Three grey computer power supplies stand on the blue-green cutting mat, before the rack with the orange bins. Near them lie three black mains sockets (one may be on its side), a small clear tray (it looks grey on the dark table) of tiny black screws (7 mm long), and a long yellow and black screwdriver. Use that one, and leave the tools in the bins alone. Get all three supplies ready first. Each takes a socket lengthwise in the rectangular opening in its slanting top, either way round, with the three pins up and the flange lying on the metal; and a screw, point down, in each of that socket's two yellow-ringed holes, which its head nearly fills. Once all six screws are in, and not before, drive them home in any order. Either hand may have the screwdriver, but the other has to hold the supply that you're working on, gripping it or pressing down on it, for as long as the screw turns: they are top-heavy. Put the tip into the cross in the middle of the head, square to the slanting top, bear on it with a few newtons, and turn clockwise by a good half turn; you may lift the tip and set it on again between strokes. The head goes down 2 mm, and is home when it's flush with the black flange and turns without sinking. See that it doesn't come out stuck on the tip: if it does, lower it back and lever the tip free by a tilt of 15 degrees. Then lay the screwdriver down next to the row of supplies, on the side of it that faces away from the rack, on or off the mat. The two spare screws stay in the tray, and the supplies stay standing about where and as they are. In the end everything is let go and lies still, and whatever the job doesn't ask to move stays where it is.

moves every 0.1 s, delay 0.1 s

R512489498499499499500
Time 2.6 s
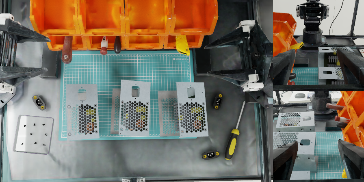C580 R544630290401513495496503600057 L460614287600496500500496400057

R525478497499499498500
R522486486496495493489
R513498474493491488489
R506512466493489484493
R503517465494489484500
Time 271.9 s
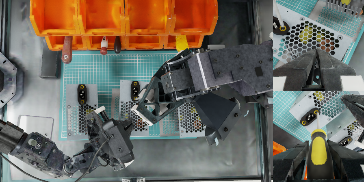C580 R510627270475597501437485424025 L501661255561565545550513414000

R501503503 L499503501
R502506502 L499503501
R502506501 L499503501
R502507500 L499503501
R502507500 L499503501
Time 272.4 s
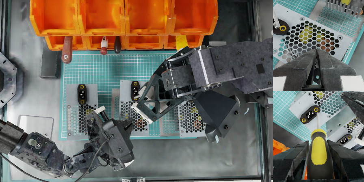C580 R510627271474597501437484424025 L501661255561565545550513414000

R502507500 L498504501
R502506500 L498504501
R502506500 L499503501
R502505500 L499503502
R502505501 L499503501
R502505500 L499503501
R501503500 L499503501
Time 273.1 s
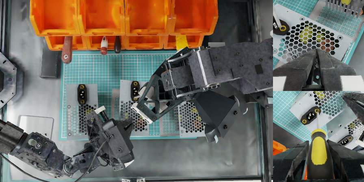C580 R510628271475597501437485424025 L501661255561565545550513414000

L498503501
L498503500
L498503501
R500503499 L499503501
R500505500 L499503501
R499504500 L499503501
R500502500 L499503501
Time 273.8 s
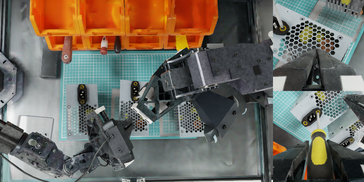C580 R510629271476597501437485424025 L501661255561565545550513414000

R501503499 L498503500
R501504500 L499503501
R500504499 L499503501
R500504499 L499503501
R500503499 L499503501
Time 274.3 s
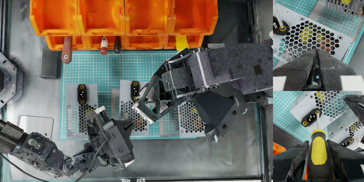C580 R510629271475597501437484424025 L501661255561565545550513414000

R500504500 L498503501
R500504499 L499503501
R500503500 L499503501
R500503499 L498503501
R500503500 L499503501
R500503500497511499490 L499503501
R500503499494523499490 L498503501
R499503500492530500490 L499503501
R499503499492531500490 L499503501
R499503499492531499490 L499503501
R499503499492532499490 L499503501
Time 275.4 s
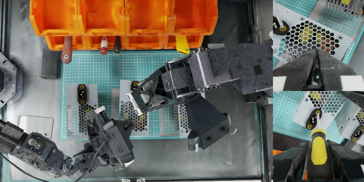C580 R510629271475597500412477459025 L501661255561565545550513414000

R498503500492532499490 L499503501
R498503499492532500490 L498503500
R498502499492531500490 L499503501
R498502499492531499490 L499503501
R497502499492531499490 L499503502
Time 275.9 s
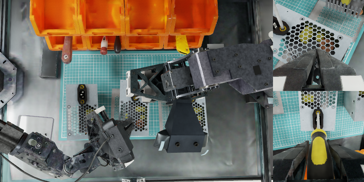C580 R511629272475597500403475505025 L501661255561565545550513415000

R497503499492532500490 L499503501
R498503500492532500490 L499503501
R498503499492531500490 L499503501
R498503500492531499490 L498504501
R498502500492532500490 L499503501
